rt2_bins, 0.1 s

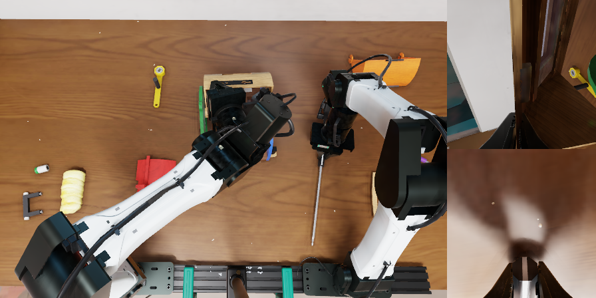R 307 -230 18, -29 1 -96, -20 -98 5, 15. L 382 53 244, 90 30 -32, -33 -2 -94, 3. Camera 63 34 786, 32 0 -95, 1 -100 0

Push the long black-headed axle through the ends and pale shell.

0 130 128 132 128 125 128 255 128 128 128 128 128 128 255
